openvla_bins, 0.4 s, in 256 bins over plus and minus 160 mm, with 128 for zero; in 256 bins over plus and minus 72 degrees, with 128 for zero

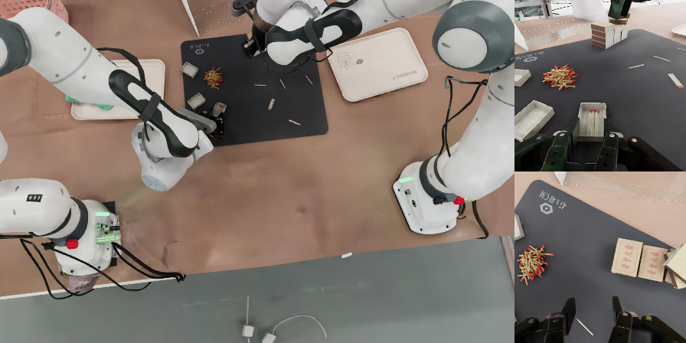R -4 -384 1068, -21 13 97, 77 -59 24, 48. L -136 -189 1105, 37 -64 67, 91 41 -11, 32. Camera 1040, -1 -25 -97

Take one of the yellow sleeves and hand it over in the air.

156 94 128 134 116 98 140 128 128 128 128 128 128 91
